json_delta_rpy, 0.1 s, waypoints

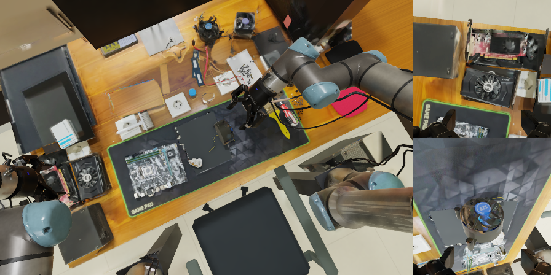R 404 -125 134, -19 71 -68, -97 -1 26, 88. L 436 459 236, 0 0 -100, 99 12 0, 88. Camera 269 46 895, 15 -7 -99, -42 -91 0

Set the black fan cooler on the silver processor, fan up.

{"right": {"position": {"x": -0.2, "y": 4.4, "z": -6.1}, "rotation": {"roll": 0.0, "pitch": -0.1, "yaw": 0.1}}, "left": {"position": {"x": 0.0, "y": -0.2, "z": -0.3}, "rotation": {"roll": -0.3, "pitch": 0.0, "yaw": 0.1}}}
